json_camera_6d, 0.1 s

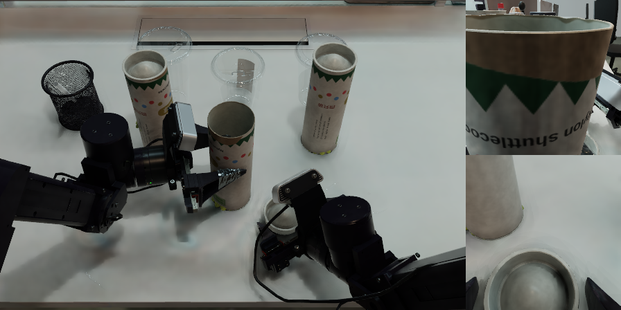R 84 96 778, -45 -27 85, 85 -43 31, 83. L 0 -1 727, 98 -14 15, 21 79 -58, 65. Camera 702, -1 -59 -81
{"right": {"position": [0.084, 0.096, 0.778], "rotation": [-0.279, -0.863, -0.420, 0.850, -0.426, 0.309], "gripper": 0.083}, "left": {"position": [0.000, -0.001, 0.727], "rotation": [0.038, -0.597, -0.801, 0.205, 0.790, -0.578], "gripper": 0.065}}

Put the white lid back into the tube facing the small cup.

{"right": {"position": [0.083, 0.093, 0.778], "rotation": [-0.276, -0.860, -0.429, 0.848, -0.428, 0.312], "gripper": 0.084}, "left": {"position": [0.000, -0.001, 0.727], "rotation": [0.038, -0.597, -0.801, 0.205, 0.790, -0.578], "gripper": 0.024}}
